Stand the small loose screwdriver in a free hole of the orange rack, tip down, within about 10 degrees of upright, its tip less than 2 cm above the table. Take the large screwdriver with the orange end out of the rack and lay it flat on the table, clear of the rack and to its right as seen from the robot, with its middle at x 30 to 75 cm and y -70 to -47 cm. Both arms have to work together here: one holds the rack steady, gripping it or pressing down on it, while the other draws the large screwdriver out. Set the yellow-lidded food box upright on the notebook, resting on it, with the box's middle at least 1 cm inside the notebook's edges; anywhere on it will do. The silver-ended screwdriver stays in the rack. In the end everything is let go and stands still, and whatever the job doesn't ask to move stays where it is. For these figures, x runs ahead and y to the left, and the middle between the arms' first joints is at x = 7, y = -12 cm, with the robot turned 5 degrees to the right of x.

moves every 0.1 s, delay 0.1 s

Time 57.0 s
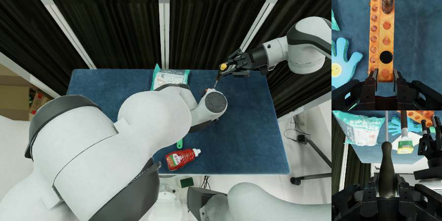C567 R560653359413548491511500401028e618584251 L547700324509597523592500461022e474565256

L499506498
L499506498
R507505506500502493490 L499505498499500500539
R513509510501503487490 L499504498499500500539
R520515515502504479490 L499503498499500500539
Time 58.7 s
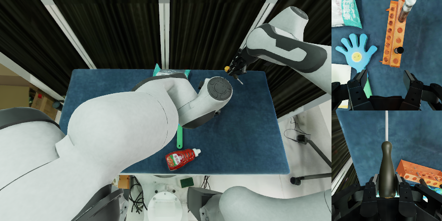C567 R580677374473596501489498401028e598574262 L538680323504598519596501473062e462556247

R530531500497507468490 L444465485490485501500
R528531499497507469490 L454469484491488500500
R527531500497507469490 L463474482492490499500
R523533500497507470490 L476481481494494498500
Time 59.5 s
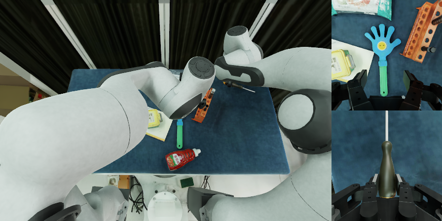C567 R588703372529595490472498404028e582581276 L522672323499599510600502491062e452552241

R515530506497503485490 L492491483497500499500
R516520508499501491490 L493490485497500498500
R518511508501500494490 L495490489
R518501507501499495490 L496492495
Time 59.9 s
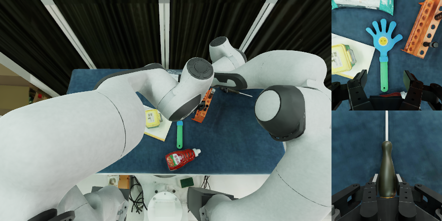C567 R588714371540591485468498405028e578588284 L521672320499600508600501492062e450552240

R517500506501499496490 L498495499
R516500505501499497490
R514500505501499497490 L501503502
R514500504501499497490 L502504502
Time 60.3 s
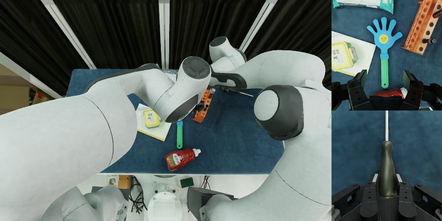C567 R589715371541590484468498405028e577589284 L519668318501600507600499492062e447551237

R514500504501499497490 L503504502
R512500504501499497528 L503503503
R509500504501499498528 L503503503
R506500503501499498528 L502503503
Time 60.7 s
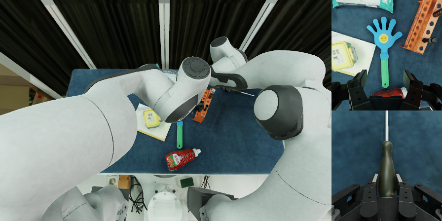C567 R591715372542590485468499405028e578590284 L519669318501600507600499491062e447551237

R503500503501499499520 L503503503
R499487503501500500508 L503502504
R496474502 L503500504
R494460502 L503499504
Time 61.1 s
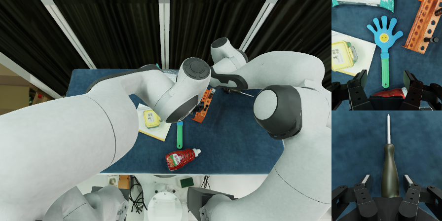C567 R593715373543589486469500405055e578590284 L519670318501600507600500491062e448551237

R493448498 L503498503
R492442494 L501499502
R492443491
R492453489497499502500
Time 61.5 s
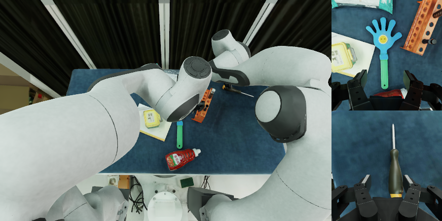C567 R592704376544589488468503405055e577586282 L520669319501600507600500491062e448551238

R493462487496499502500
R493470485496499502500
R493475484496499503500
R493478485496499503500
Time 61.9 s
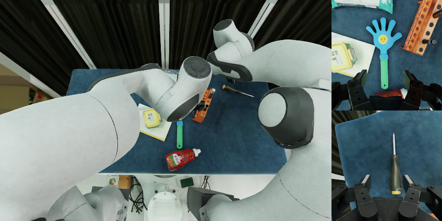C567 R592694377545588488468504405055e575582280 L520669319501600507600500491062e448551238

R493480485496499503500
R493481485496499503500
R493484485496499503500
R493483485496499503500
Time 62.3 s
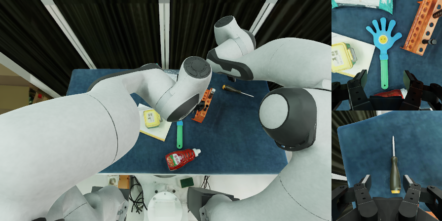C567 R592690377545588488468504405055e575580278 L520669319501600507600500491062e448551238

R493483485496499503500
R493482485496499503500
R494485486497499503500
R494487486497499503500
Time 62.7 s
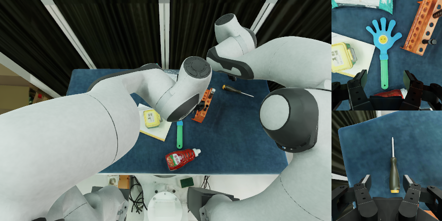C567 R592688377545588488468503405055e575579278 L520669319501600507600500491062e448551238

R494490486496499503500
R494491485496499503500
R494492485496499503500
R494492486496499503500
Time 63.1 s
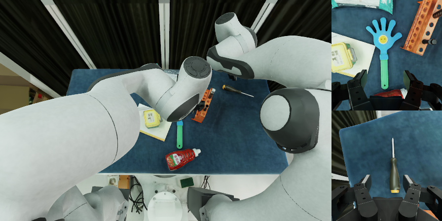C567 R592687377545589488468503405055e574578277 L520669319501600507600500491062e448551238

R495492487497499502500
R497493490
R498496493
R500499496
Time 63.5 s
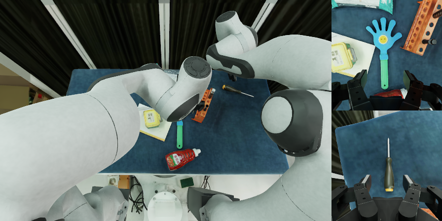C567 R590685374543589486469500405055e574577276 L520669319501600507600500491062e448551238

R501502499
R502503501
R501503502
R501502503
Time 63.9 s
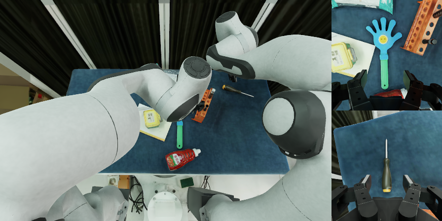C567 R590685372544589485469499405055e574576275 L520670319501600507600500491062e448551238

R500502504
R499502504
R499502504
R499502504
R500502504
R500502503
R500502503
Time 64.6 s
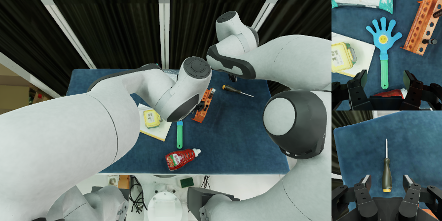C567 R590685373543589485469500405055e574576275 L520670319501600507600500491062e448551238

R500502503
R501501503
R501501502
hold
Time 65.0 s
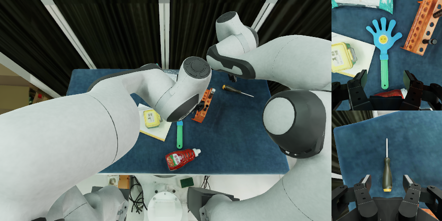C567 R590685373543589485469500405055e574576275 L520670319501600507600500491062e448551238

hold
hold
hold
hold
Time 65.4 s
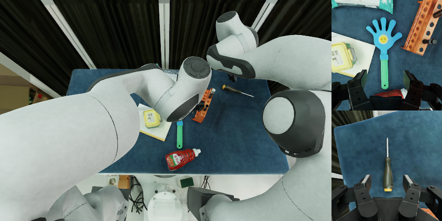C567 R590685373543589486469500405055e574576275 L520670319501600507600500491062e448551238

hold
hold
hold
hold
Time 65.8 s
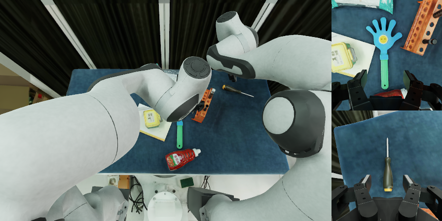C567 R590685373543589486469500405055e574576275 L520670319501600507600500491062e448551238

hold
hold
hold
hold
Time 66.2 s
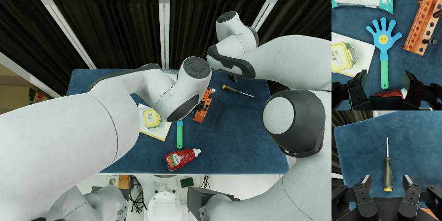C567 R590685373543589486469500405055e574576275 L520670319501600507600500491062e448551238

hold
hold
hold
hold
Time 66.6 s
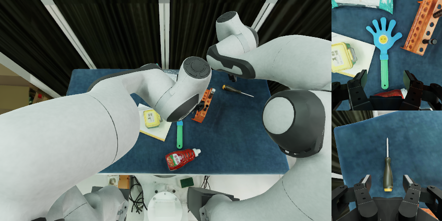C567 R590685373543589486469500405055e574576275 L520670319501600507600500491062e448551238

done
